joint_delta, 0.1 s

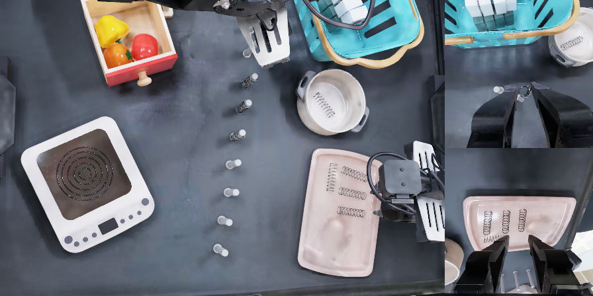R joints 29 -16 51 1 33 36, -148 -214 74, -17 30 -94, -97 10 21, 28. L joints 16 10 18 -2 23 2, 126 -24 130, 15 -61 -78, -97 -24 0, 13. Camera -120 202 715, 10 -22 -97, -3 -97 22

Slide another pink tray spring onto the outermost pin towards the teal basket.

R518526472500537519501 L508509492490504510487
